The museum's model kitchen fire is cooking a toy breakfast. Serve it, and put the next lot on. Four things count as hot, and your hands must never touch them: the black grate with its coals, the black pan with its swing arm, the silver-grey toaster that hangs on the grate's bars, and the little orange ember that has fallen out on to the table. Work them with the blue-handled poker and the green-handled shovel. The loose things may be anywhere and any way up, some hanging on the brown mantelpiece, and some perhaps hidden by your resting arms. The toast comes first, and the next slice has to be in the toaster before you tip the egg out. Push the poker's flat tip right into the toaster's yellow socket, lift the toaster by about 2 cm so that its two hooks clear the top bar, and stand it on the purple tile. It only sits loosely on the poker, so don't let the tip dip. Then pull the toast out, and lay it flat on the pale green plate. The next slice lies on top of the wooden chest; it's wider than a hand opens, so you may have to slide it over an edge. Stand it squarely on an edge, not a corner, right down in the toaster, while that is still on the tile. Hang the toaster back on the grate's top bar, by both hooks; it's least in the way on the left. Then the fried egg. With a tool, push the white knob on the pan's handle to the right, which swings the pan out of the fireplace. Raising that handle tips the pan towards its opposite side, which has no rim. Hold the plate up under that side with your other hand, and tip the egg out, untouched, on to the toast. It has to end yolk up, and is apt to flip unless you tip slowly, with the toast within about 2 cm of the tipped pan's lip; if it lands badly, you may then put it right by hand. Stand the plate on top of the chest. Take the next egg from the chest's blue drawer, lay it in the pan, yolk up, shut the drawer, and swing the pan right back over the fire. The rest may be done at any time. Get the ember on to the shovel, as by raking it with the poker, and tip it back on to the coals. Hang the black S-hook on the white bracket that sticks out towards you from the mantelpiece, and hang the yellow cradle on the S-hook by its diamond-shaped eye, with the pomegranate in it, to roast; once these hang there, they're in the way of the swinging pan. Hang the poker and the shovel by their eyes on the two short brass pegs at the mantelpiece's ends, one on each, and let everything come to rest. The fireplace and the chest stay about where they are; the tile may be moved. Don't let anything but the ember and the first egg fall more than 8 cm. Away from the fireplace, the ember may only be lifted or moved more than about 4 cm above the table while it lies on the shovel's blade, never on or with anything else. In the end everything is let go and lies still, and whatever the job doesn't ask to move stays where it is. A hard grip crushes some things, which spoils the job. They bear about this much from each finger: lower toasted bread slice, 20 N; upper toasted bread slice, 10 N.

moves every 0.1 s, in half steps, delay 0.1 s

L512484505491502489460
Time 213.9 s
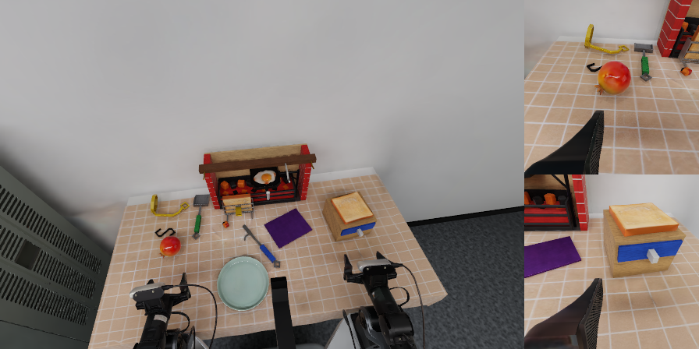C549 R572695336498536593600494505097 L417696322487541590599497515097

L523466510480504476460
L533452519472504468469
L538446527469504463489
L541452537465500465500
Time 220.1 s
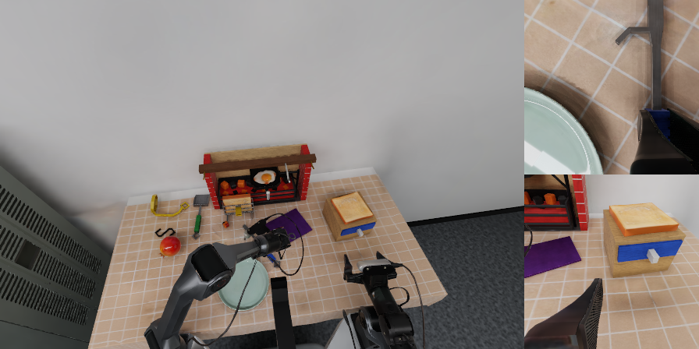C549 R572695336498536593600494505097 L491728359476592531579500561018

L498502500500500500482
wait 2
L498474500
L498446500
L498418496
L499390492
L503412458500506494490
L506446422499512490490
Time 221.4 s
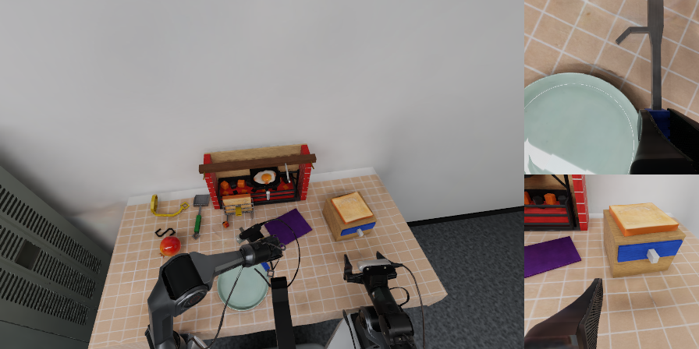C549 R572695336498536593600494505097 L486715347483592535587498549018

L428490496504570504490
L424502502498562506490
L450500528498542504490
L476494548500526500490
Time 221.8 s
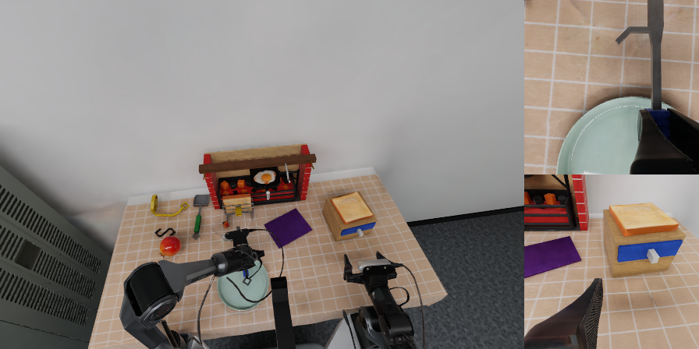C549 R572695336498536593600494505097 L472716346492592538599502515018

L498488556502512496490
L508486555502506494490
L513488537
L514490523
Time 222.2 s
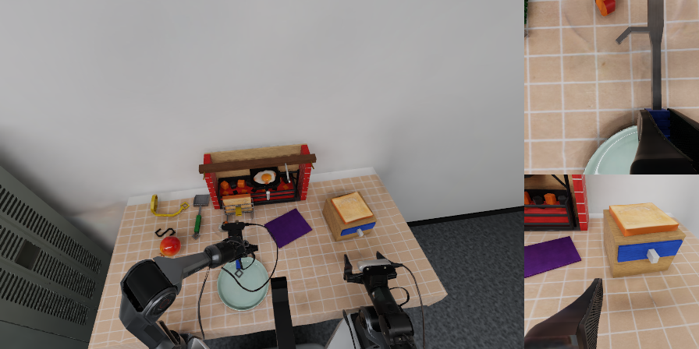C549 R572695336498536593600494505097 L469716353494592538600503508018

L513490511
L513490509
L513488509
L513488509
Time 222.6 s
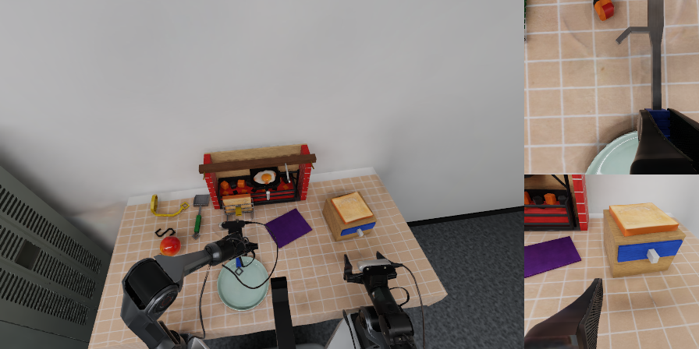C549 R572695336498536593600494505097 L469716354495592538600503507018

L513490509
L513488509
L513488509
L515488509
L515490507
L515488507
L513490507
L517486513
L521482518
L523480520
L521480520
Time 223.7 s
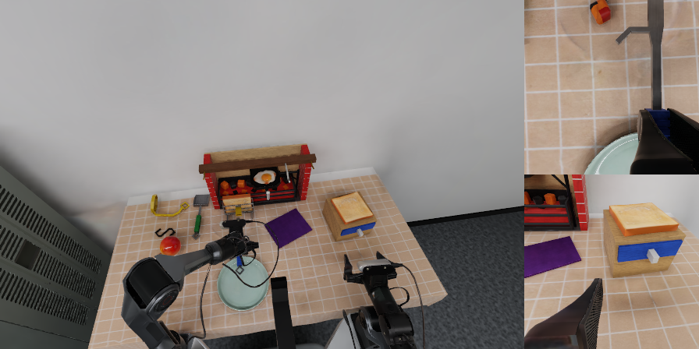C549 R572695336498536593600494505097 L470716356496592538600502507018

L517482515
L511486511
L508488507
L506490504
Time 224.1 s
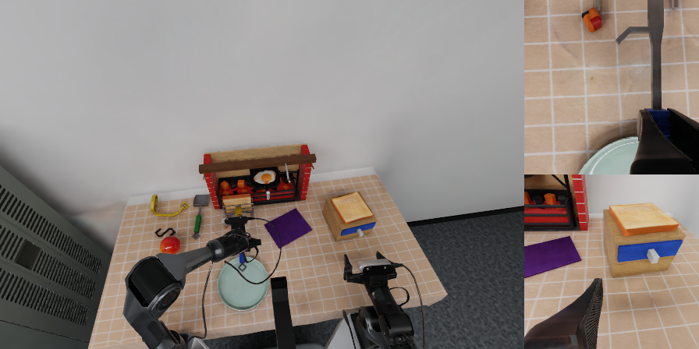C549 R572695336498536593600494505097 L472715357497592539600501506018

L506490504
L506490504
L506490506
L506490506
L506490504
L504492502
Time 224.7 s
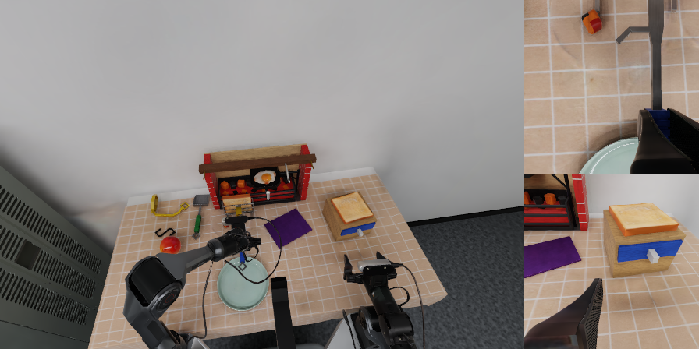C549 R572695336498536593600494505097 L472714358497592539600500507018

L504494502
L504494502
L506494502
L506494502
L504494502
L504494502
L506492502
L506492502
L506492502
L500496500
L494498498
L496498498
L496498498
L498496498
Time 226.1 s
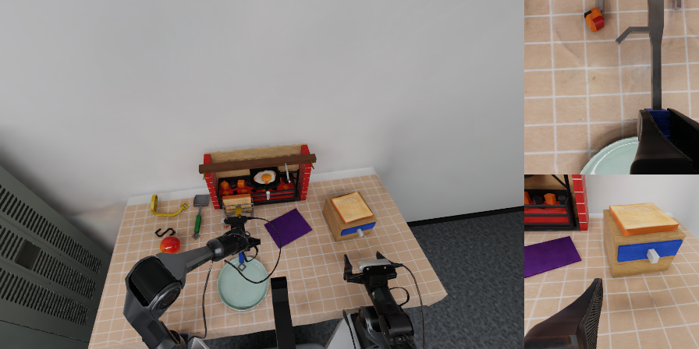C549 R572695336498536593600494505097 L472715357496592538600501507018

L498496500
L500496500
L500494500
L500494500
L500494500
L500494500
L500496498
L500496498
L502496500
L502496500
L502496500
L501498508
L499498516
L498498524
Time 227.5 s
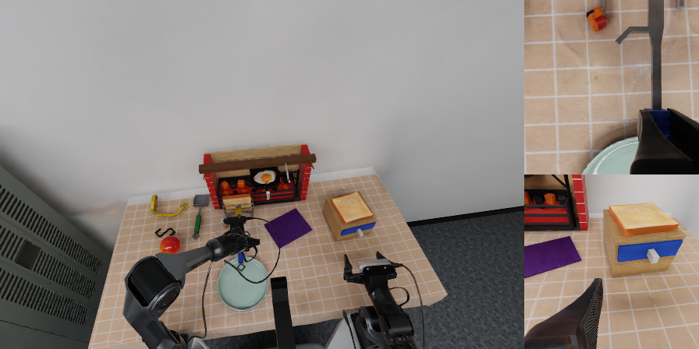C549 R572695336498536593600494505097 L471715357496592538600502507018

L502498530
L506500525
L506498525
L506498523
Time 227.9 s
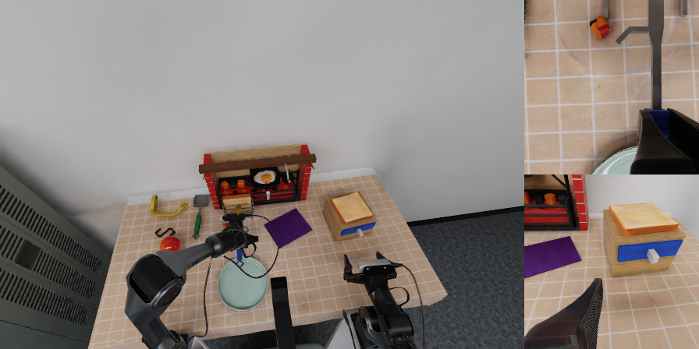C549 R572695336498536593600494505097 L470715360496593538600502507018

L506498525
L506498525
L506498525
L506498525
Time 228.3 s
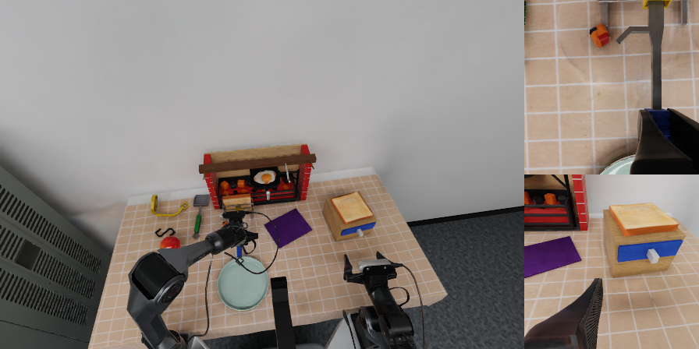C549 R572695336498536593600494505097 L469715363496593538600502507018

L507498519
L507498513
L507500509
L508498507
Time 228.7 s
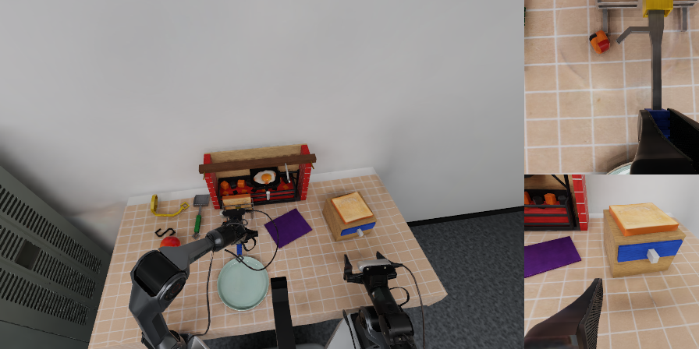C549 R572695336498536593600494505097 L469715365496593538600501507018

L506498506
L506498504
L506498504
L506498504
L506500504
L506500504
L506500504
L504498504
L504498504
L504500504
L504500504
L506496502508500499490
L506492502514500499490
L504490502518500499490
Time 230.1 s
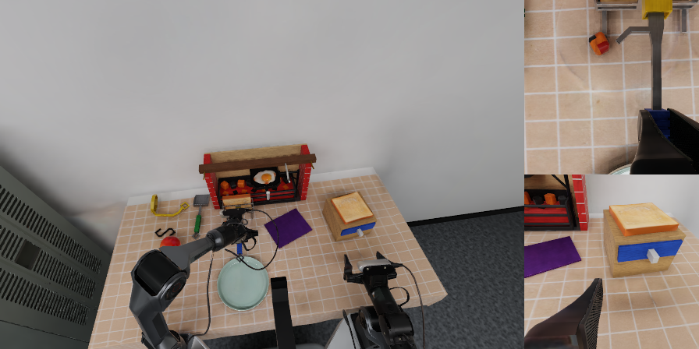C549 R572695336498536593600494505097 L469715366496592539600501508018

L504486500520502500490
L504480500522502500490
L506476502524502498490
L508476503518502497490
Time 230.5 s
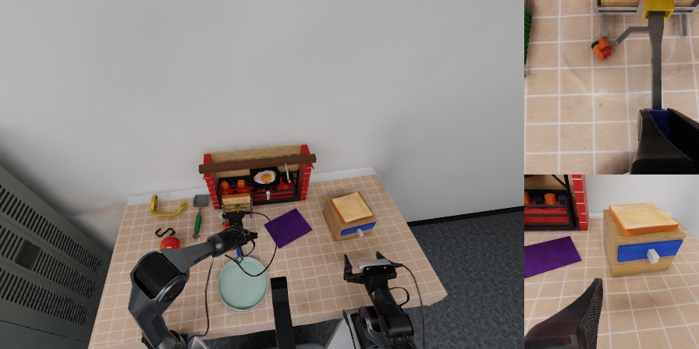C549 R572695336498536593600494505097 L469716365494589546600502508018

L510478505512502497490
L512480505508504497490
L510482505508504497490
L510482505506504496490
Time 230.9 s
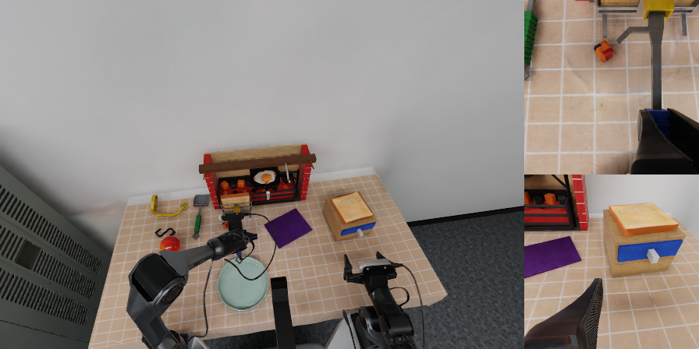C549 R572695336498536593600494505097 L468715365494587549600502509018

L510482505506504496490
L510482505506504496490
L510482505506504496490
L510482505506504496490
L510482505506504496490
L508482503506504498490
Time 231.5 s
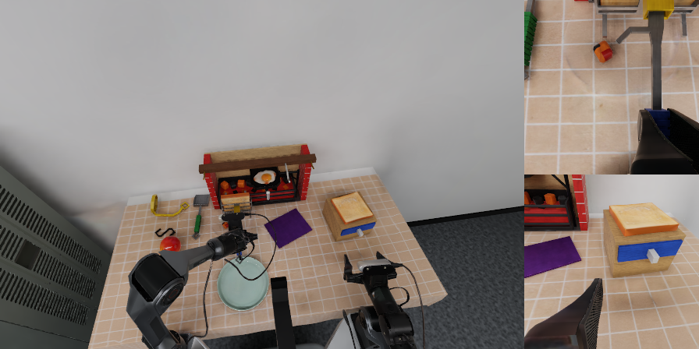C549 R572695336498536593600494505097 L469715365494587550600501509018

L508484503506504498490
L506488502
L506490502
L506490502
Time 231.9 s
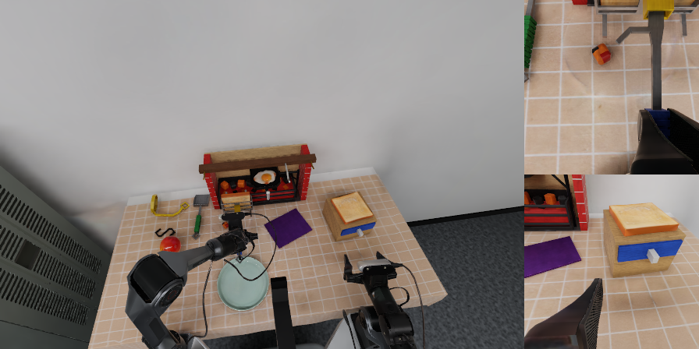C549 R572695336498536593600494505097 L469714365495586550600501509018

L506488502
L506490502
L506490502
L506490502
L506490502
L506490502
L506490502
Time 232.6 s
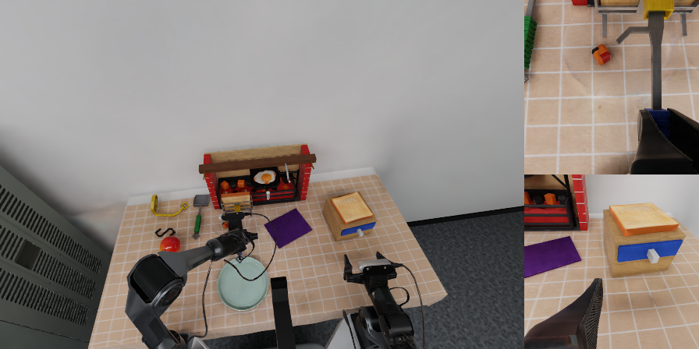C549 R572695336498536593600494505097 L469714365495586551600501508018

L504494500
L502496500
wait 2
L501500482
L505500466
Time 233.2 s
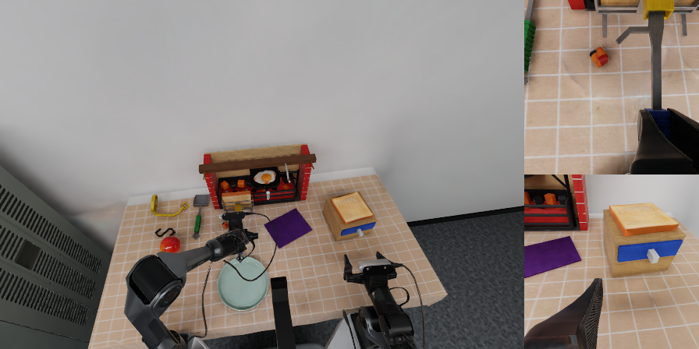C549 R572695336498536593600494505097 L470713365496585552600500507018

L504502452
L504502450
L500502448
L498500448
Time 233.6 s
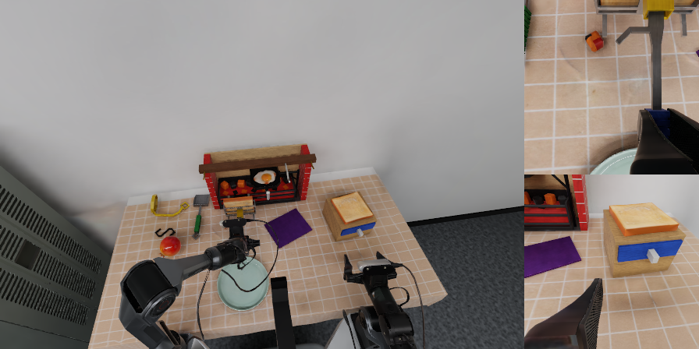C549 R572695336498536593600494505097 L472713358498585552600499506018

L500502444498506504490
L502502442498514506490
L507502464498524506490
L509500487498532506490
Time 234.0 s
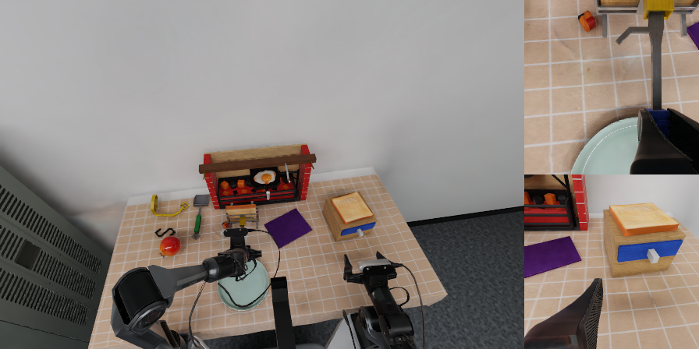C549 R572695336498536593600494505097 L473713349501585552600498501018

L511500509498538506490
L517500519498542504490
L516500525498540504490
L518498527498540502490
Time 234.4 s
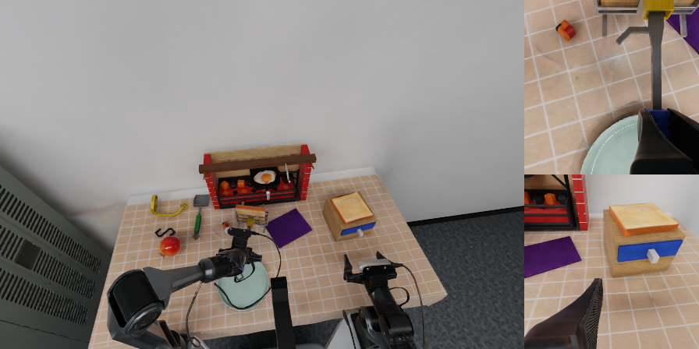C549 R572695336498536593600494505097 L475713350510586550598501479018

L522498532498540502490
L523498534498540500490
L525500534498540500490
L525500534498540498490
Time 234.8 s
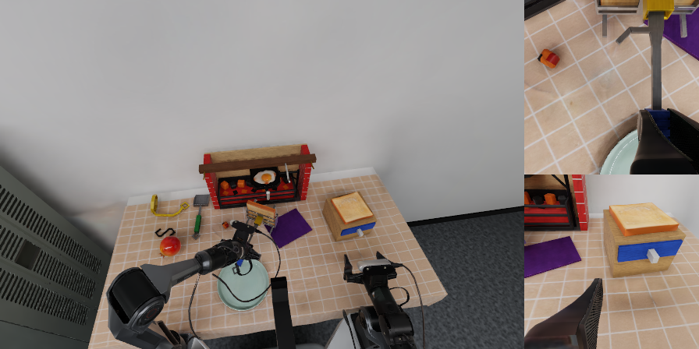C549 R572695336498536593600494505097 L477712354518587545591503458018

L527498534498540498490
L527496538500540498490
L529494538500540496490
L525496538500540498490
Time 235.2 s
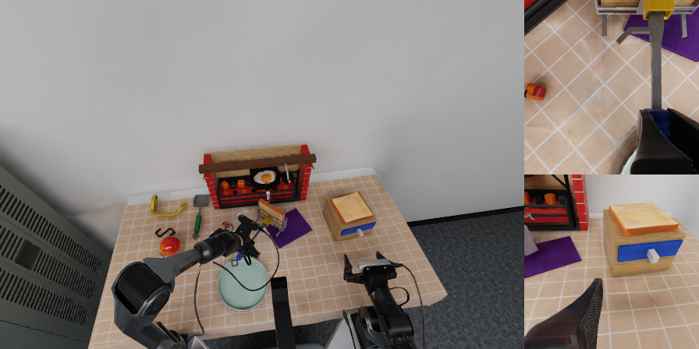C549 R572695336498536593600494505097 L481712358527589538578503437018

L523498536498538498490
L521500534498538500490
L516498525498524498490
L516498523498520498490
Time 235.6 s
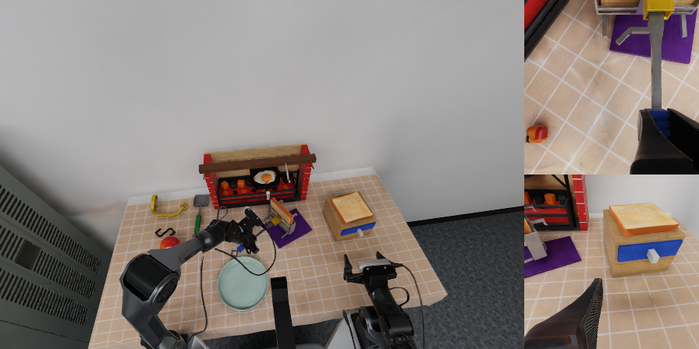C549 R572695336498536593600494505097 L484712363534589530561503421018

L514498521496518496490
L514498523496520496490
L513500519496514496490
L513500517496514496490
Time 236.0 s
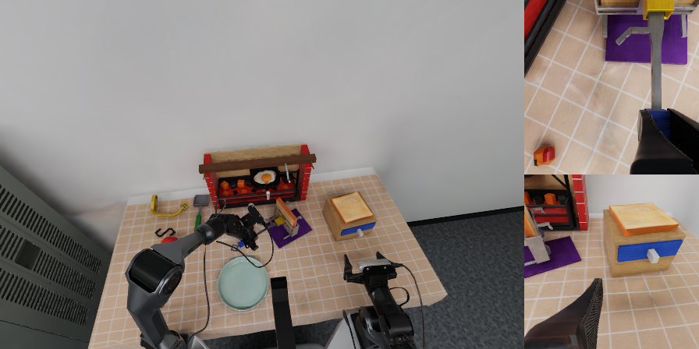C549 R572695336498536593600494505097 L485712365537590524550503413018

L515498517496514496490
L515498519496516496490
L513498515496512496490
L509498511496504496490
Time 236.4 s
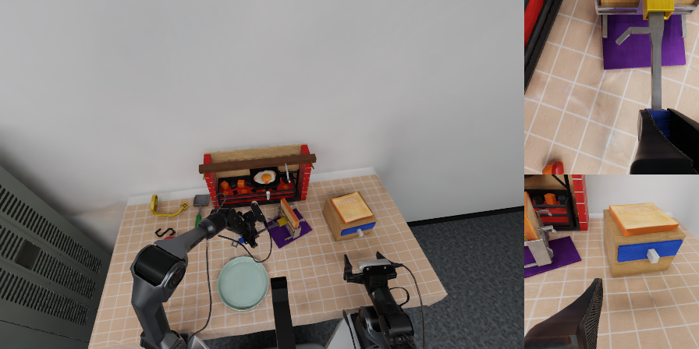C549 R572695336498536593600494505097 L487712367538590520541503409018

L508500507496500494490
L508500507496496494490
L508500507496496494490
L508500505496496494490
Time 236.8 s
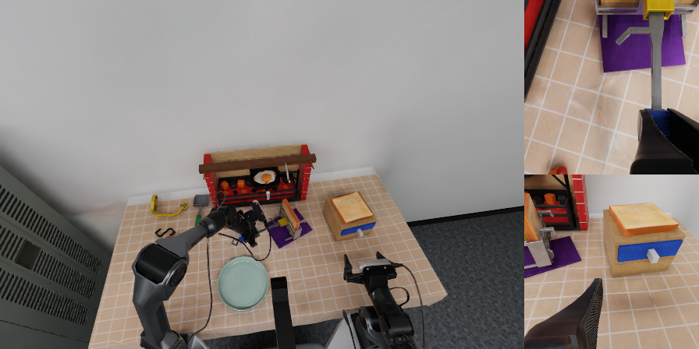C549 R572695336498536593600494505097 L487712368539590519538503408018

L508498507496496494490
L508498507496496494490
L508498507496496494490
L508498505496496494490
L506498504496496494490
L506500504496496496490
L504500504496496496490
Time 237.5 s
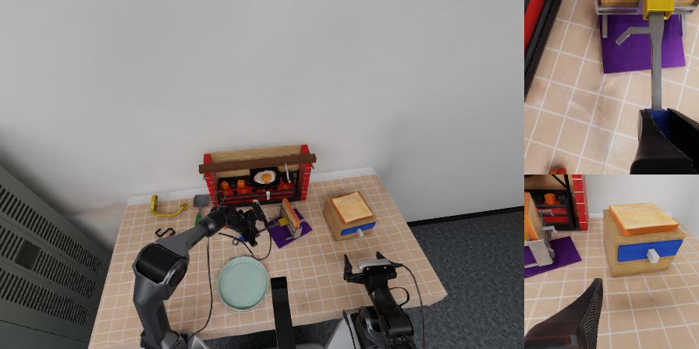C549 R572695336498536593600494505097 L487712368539590519539502408018

L504500502496496496490
L504500502
L504500502
L504500502
L504498502
L504500502
L504500502
L504498502
L506506504496498496490
L506512504496498494490
L508518507496498494490
L508516507496496494490
